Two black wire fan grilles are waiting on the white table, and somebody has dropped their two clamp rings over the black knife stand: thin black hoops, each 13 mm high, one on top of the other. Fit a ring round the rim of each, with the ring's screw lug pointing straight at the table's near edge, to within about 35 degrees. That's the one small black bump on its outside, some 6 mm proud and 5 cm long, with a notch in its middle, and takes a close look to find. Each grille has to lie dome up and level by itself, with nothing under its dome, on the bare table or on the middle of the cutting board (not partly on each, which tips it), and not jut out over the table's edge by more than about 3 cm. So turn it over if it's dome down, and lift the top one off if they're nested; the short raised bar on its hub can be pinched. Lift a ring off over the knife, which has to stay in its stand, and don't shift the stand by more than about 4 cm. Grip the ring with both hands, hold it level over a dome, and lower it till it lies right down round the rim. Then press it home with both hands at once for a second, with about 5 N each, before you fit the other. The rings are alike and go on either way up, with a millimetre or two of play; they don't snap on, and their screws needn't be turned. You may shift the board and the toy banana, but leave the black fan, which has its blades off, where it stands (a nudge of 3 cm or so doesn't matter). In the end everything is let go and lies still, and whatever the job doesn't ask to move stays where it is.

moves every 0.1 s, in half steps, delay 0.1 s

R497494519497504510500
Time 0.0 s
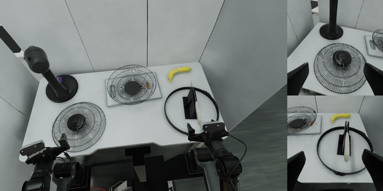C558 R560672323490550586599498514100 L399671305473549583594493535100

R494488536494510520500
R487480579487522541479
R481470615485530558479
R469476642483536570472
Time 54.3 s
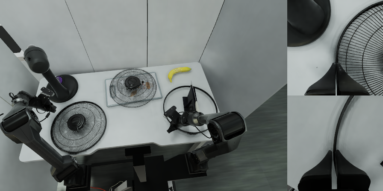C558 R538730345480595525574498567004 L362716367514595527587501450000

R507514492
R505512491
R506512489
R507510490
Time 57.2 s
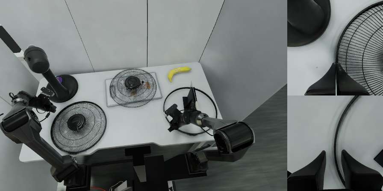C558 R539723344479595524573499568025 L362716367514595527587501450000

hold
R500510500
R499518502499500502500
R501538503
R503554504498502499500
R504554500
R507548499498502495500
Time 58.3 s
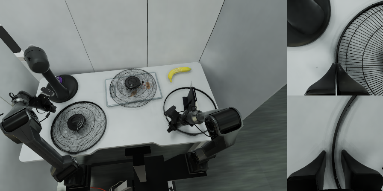C558 R538732346478595524574500568025 L362716367514595527587501450000

R506510489
R507510490
R505508491
R503506495
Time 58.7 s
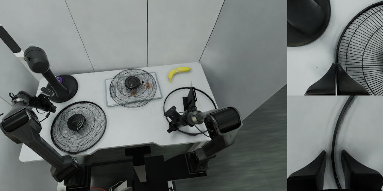C558 R539733345479595523574500567025 L362716367514595527587501450000

R501502498
hold
hold
R501502498500500500481
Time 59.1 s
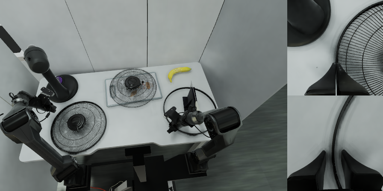C558 R539733345480595523574500567025 L362716367514595527587501450000

R501502498500500500481
R502492501503500499492
R502484501
R502466501
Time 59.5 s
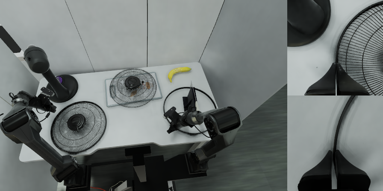C558 R539733345480595523574499567004 L362716367514595527587501450000

R499452502
R497454501
R495462504
R495474509
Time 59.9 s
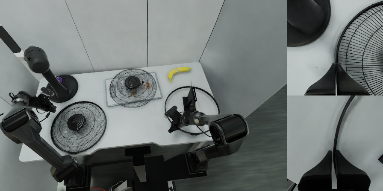C558 R540728343481596522575499567004 L362716367514595527587501450000

R494480511
R495484509
R494486511
R494486511
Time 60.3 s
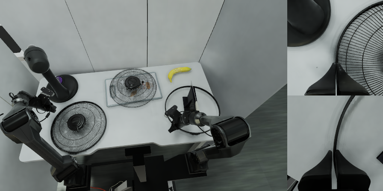C558 R540727343481596522574499567004 L362716367514595527587501450000

R494486511
R495490509
R497494505
R499496502
